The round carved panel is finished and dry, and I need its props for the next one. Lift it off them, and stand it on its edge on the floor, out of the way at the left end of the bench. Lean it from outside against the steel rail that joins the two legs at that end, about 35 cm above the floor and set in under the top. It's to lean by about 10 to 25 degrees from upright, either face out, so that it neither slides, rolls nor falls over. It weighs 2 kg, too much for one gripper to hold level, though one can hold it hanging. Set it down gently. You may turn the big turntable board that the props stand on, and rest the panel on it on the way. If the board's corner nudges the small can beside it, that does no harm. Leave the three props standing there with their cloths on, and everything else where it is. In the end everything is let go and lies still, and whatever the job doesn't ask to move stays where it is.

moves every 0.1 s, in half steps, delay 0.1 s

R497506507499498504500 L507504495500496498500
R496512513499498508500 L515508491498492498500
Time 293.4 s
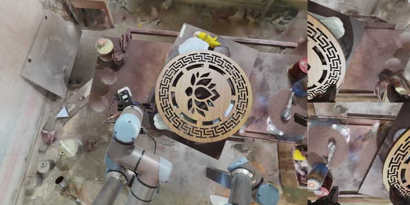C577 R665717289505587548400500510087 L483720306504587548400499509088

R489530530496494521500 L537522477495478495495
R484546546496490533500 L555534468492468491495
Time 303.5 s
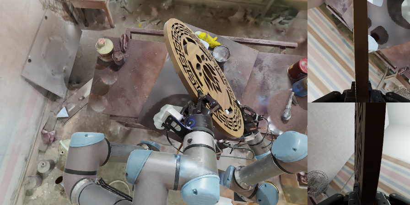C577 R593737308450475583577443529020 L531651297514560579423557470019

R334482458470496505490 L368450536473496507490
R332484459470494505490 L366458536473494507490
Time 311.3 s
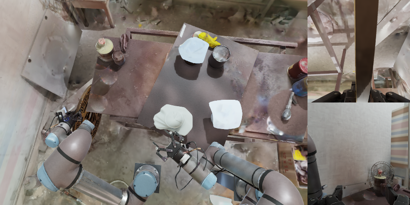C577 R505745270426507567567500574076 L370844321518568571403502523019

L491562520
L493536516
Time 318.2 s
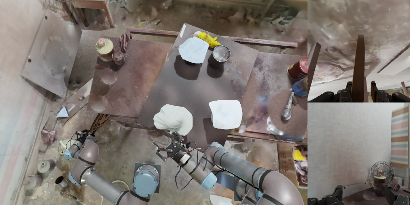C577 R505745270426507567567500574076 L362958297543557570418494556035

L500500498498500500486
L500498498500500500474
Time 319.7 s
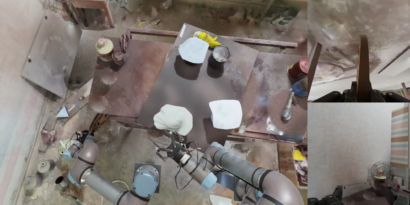C577 R505745270426507567567500574076 L362958297544557569418495556019

L498492511497496494490
L514486508499492496490
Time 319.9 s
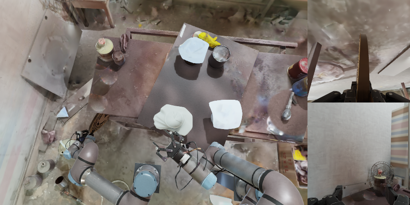C577 R505745270426507567567500574076 L362958297544557569417495556019

L530482507502488498490
L553470513506484499490
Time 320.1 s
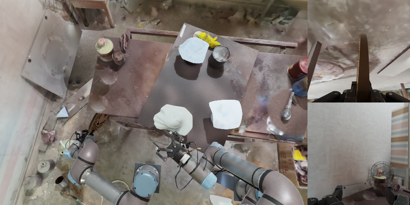C577 R505745270426507567567500574076 L362957297543557570417496555019

L571458520510482498490
L586444536512480498490
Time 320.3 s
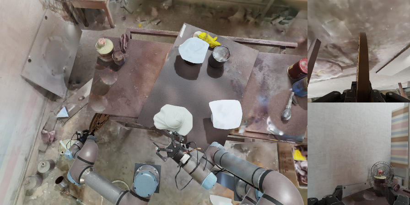C577 R505745270426507567567500574076 L364955298541557572415496552019

L596434548513480496490
L600426561515480493490
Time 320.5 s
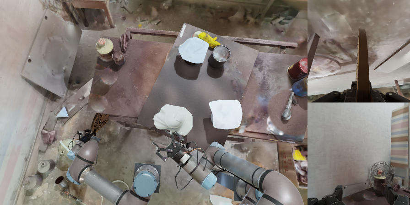C577 R505745270426507567567500574076 L370951301537554575412494547019

L602422573517480493490
L598418584517484493490
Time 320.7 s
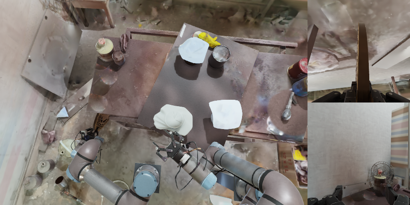C577 R505745270426507567567500574076 L374948303535552578411494544019

L594416595517486491490
L589416602517488491490
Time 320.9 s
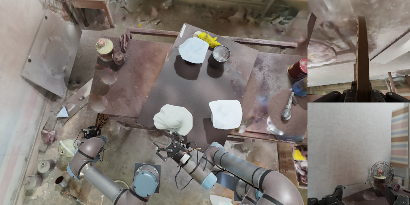C577 R505745270426507567567500574076 L379943309532549581409494540019

L584418609517492491490
L578420616519496491490
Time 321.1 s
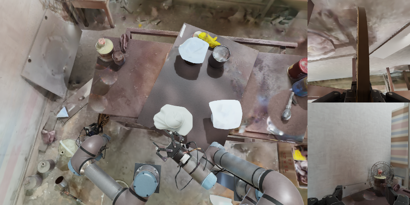C577 R505745270426507567567500574076 L385936317531544584407494537019

L572422619519500491490
L562428621517502493490
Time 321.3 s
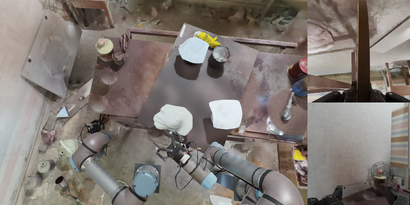C577 R505745270426507567567500574076 L388932322531542586407494536019

L556432618517506493490
L547442605513506494490
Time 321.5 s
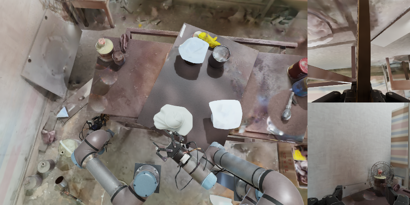C577 R505745270426507567567500574076 L392927330531538587407494536019

L539452593511508494490
L531466570509506494490
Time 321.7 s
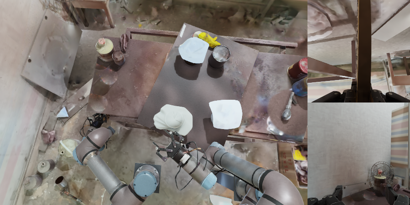C577 R505745270426507567567500574076 L395923338533534588407494537019

L523476551506506497490
L518486531504504497490
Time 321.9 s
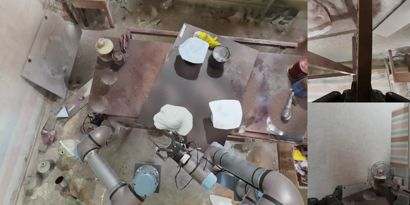C577 R505745270426507567567500574076 L396920342535532588408494538019

L513494518
L510498508
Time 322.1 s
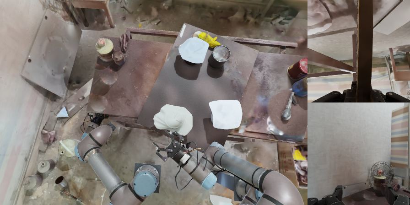C577 R505745270426507567567500574076 L397919344536531588408494539019

L507500505
L506502501
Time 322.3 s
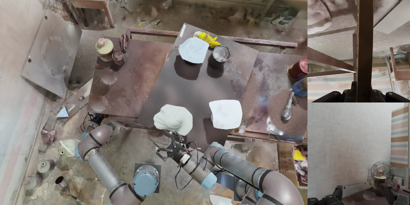C577 R505745270426507567567500574076 L397919344536531588408494539019

L506502499
L506504499
L504504499
L504504497
